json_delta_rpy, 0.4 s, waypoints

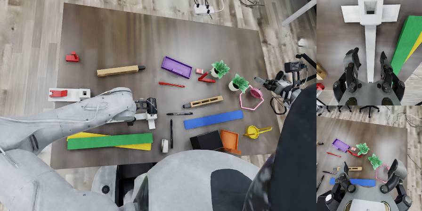R 434 -469 267, 82 16 -56, 19 -98 0, 121. L 300 102 38, 3 -26 -97, -100 -9 0, 57. Camera 141 208 875, 24 -26 -94, -6 -96 26

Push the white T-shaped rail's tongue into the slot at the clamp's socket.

{"left": {"position": {"x": -0.9, "y": -5.1, "z": -21.8}, "rotation": {"roll": -0.1, "pitch": 0.2, "yaw": 0.1}}}
